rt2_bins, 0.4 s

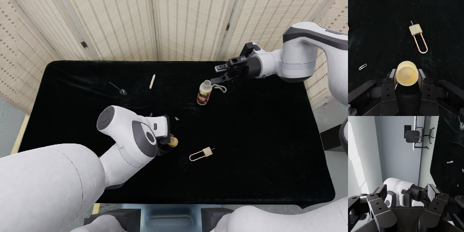R 537 -176 287, -25 97 1, 3 1 -100, 70. L 340 -5 123, 5 -49 -87, -100 -5 -3, 36. Camera 135 -25 852, 40 0 -92, -1 -100 -1

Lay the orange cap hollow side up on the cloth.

0 128 128 128 128 128 128 44 97 126 106 184 137 121 255
